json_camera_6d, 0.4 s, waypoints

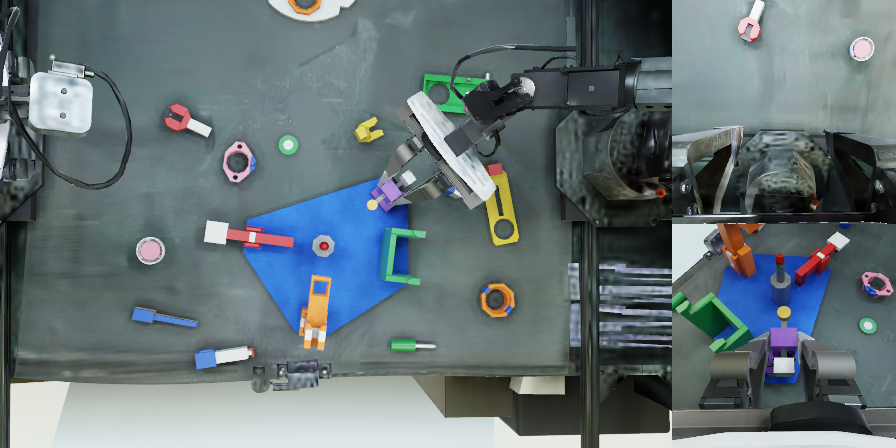R 73 -44 748, -60 45 66, -61 -80 -1, 24. L -323 -99 594, 1 2 100, 0 100 -2, 63. Camera 852, 6 -3 -100
{"right": {"position": [0.073, -0.044, 0.748], "rotation": [-0.522, 0.405, -0.751, -0.606, -0.795, -0.008], "gripper": 0.024}, "left": {"position": [-0.323, -0.099, 0.594], "rotation": [1.000, -0.004, -0.012, 0.004, 1.000, -0.025], "gripper": 0.063}}

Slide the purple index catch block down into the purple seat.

{"right": {"position": [0.075, -0.041, 0.753], "rotation": [-0.522, 0.405, -0.751, -0.610, -0.792, -0.003], "gripper": 0.000}, "left": {"position": [-0.324, -0.099, 0.595], "rotation": [1.000, 0.001, -0.014, -0.002, 1.000, -0.024], "gripper": 0.063}}
